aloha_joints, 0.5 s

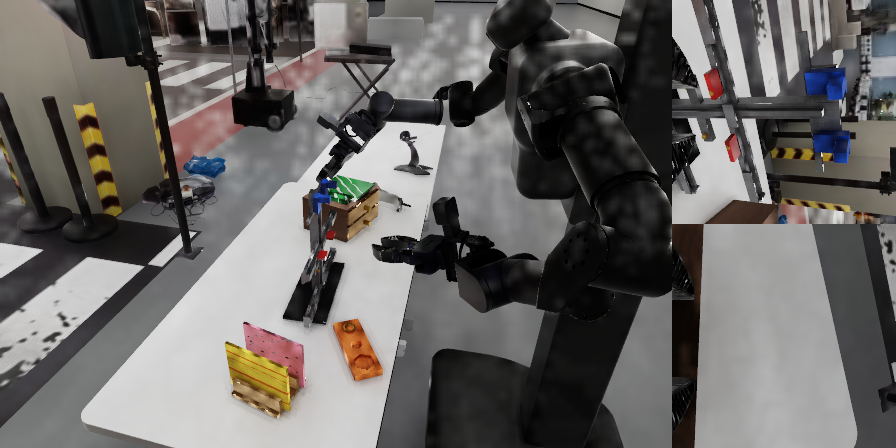R joints -34 -42 27 -85 -94 47 -56, 568 -356 159, 51 -16 -85, -31 -95 0, 54. L joints 23 70 -44 -128 29 -21 33, 310 148 228, 86 -44 -26, -46 -89 0, 31. Camera 221 1039 797, 19 -85 -50, -98 -21 0
[0.399, 1.221, -0.763, -2.236, 0.502, -0.362, 0.585, 0.31, -0.587, -0.733, 0.480, -1.477, -1.639, 0.824, -0.984, 0.54]

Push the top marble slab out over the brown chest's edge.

[0.399, 1.221, -0.763, -2.236, 0.502, -0.362, 0.585, 0.32, -0.571, -0.857, 0.555, -1.609, -1.537, 0.949, -0.699, 0.54]
